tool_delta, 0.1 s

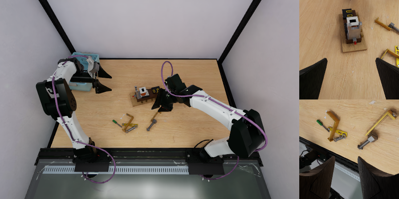R 40 699 351, -56 79 23, 81 59 -7, 41. L -228 656 493, 96 24 13, 14 -2 -99, 89. Camera 849, 0 86 50, 100 0 0

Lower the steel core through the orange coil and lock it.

R483537528490517545499 L500500500500500500500
